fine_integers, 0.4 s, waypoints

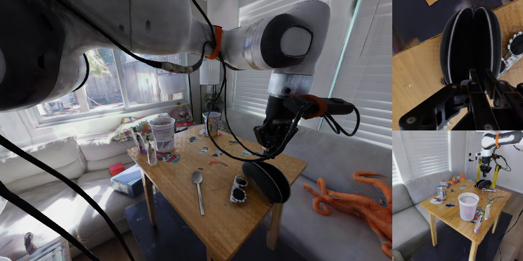R 614 -265 119, -8 5 -100, -88 46 9, 14. Camera 200 -388 357, 64 66 -38, 71 -70 -3
61382,-26463,11935,16060,-26499,-1264,1443

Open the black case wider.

62098,-26768,11898,15999,-26305,-1406,1441
